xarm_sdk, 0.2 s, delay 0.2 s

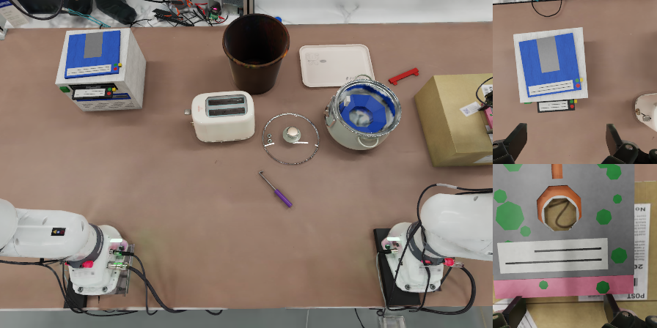R 400 -820 141, 0 0 -100, -100 -3 0, 85. L 572 491 513, 12 4 -99, -3 -100 -4, 85. Camera -94 17 1061, 35 0 -94, -1 -100 -1
right.set_servo_cartesian([399.7, -820.1, 140.6, 179.8, 0.2, -88.2])
right.set_gripper_position(850)
left.set_servo_cartesian([571.8, 490.6, 513.2, -177.6, -6.8, -1.7])
left.set_gripper_position(850)

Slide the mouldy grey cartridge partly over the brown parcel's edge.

right.set_servo_cartesian([400.1, -820.8, 182.0, 180.7, 1.1, -88.1])
right.set_gripper_position(847)
left.set_servo_cartesian([571.8, 490.5, 513.3, -177.6, -6.8, -1.7])
